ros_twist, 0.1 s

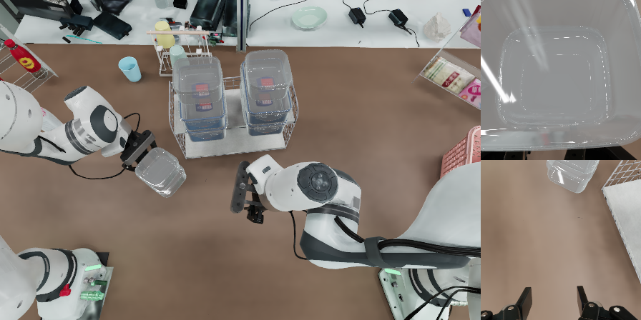R 202 -22 169, 18 32 -93, 98 -14 14, 57. L 355 328 39, -23 -34 -91, -83 56 0, 41. Camera 1 4 909, 40 1 -91, 1 -100 0

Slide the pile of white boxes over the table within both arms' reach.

right_twist: {linear: {x: 0.000, y: 0.000, z: 0.000}, angular: {x: 0.00, y: 0.00, z: 0.00}}
right_gripper: {position: 0.056}
left_twist: {linear: {x: -0.103, y: -0.133, z: 0.001}, angular: {x: -0.01, y: 0.04, z: 0.28}}
left_gripper: {position: 0.041}
